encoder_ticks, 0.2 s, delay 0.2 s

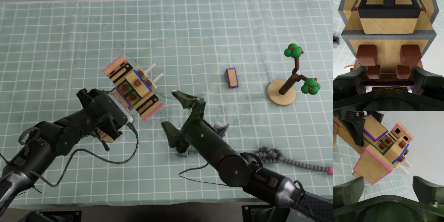R joints 56 69 -37 71 -19 62, 263 -35 227, 76 55 -34, 56 -29 78, 85. L joints -29 70 -47 -14 25 38, 298 112 185, 60 -42 -68, 74 62 27, 63. Camera 3 -12 856, 38 -1 -93, -3 -100 0
2683,2828,1626,2853,1834,2753,85,1719,2842,1512,1893,2333,2479,63

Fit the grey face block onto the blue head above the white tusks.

2522,2885,1640,2875,2024,2734,85,1750,2907,1378,1859,2479,2615,22
